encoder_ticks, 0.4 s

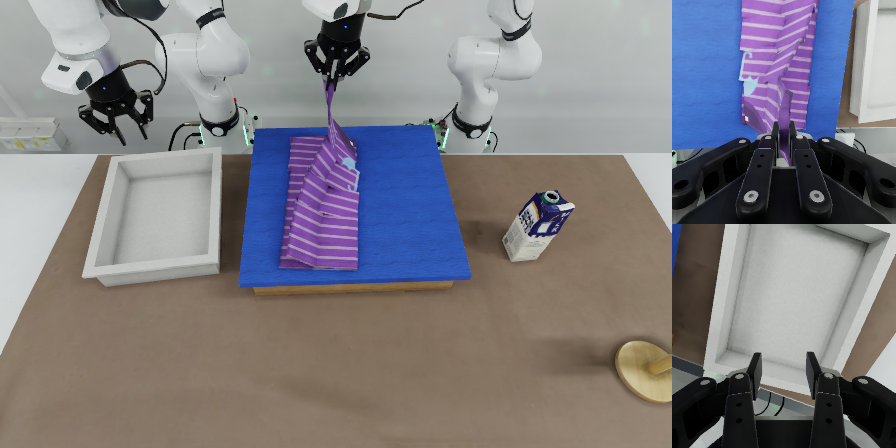R joints -3 -29 -5 -130 -3 100 -30, 390 -469 278, 0 0 -100, 41 -91 0, 42. L joints -12 -10 -41 -99 -12 99 -52, 311 -48 353, 0 -16 -99, 6 -98 16, 12. Camera 1051 -45 882, -58 1 -81, 0 100 1
2011,1713,1987,569,2011,3187,1703,42,1917,1932,1578,916,1906,3176,1458,12

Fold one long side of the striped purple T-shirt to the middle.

2011,1713,1987,569,2011,3187,1703,42,1901,1769,1713,811,1790,3131,1656,0
